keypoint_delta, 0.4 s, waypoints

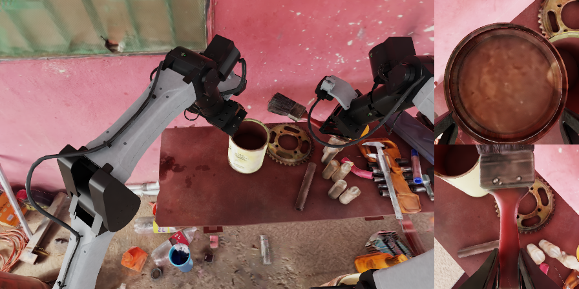R 263 490 376, -36 89 28, 62 1 78, 20. L 7 518 422, 21 93 31, 81 1 -59, 95. Camera 693, 0 83 55, 100 0 0

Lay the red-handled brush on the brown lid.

R500500500507500509493500491 L544504471496501502504501497
